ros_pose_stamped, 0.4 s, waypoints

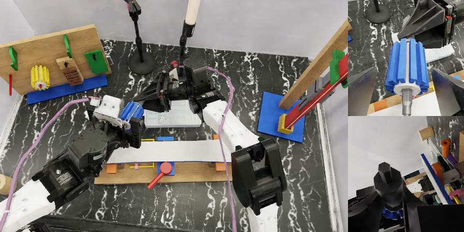R 408 86 203, -6 98 -20, -33 -20 -92, 23. L 337 106 230, 93 -24 -29, -23 -97 6, 79. Camera 57 -41 893, 41 3 -91, 10 -100 1
right_pose: {position: {x: 0.4080, y: 0.0860, z: 0.2027}, orientation: {x: -0.765, y: 0.111, z: 0.129, w: 0.621}}
right_gripper: {position: 0.0230}
left_pose: {position: {x: 0.3372, y: 0.1062, z: 0.2300}, orientation: {x: 0.800, y: -0.076, z: 0.588, w: 0.093}}
left_gripper: {position: 0.0787}

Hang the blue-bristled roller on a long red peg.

right_pose: {position: {x: 0.4080, y: 0.0860, z: 0.2026}, orientation: {x: -0.765, y: 0.111, z: 0.129, w: 0.621}}
right_gripper: {position: 0.0000}
left_pose: {position: {x: 0.3374, y: 0.1045, z: 0.2302}, orientation: {x: 0.798, y: -0.081, z: 0.589, w: 0.097}}
left_gripper: {position: 0.0794}
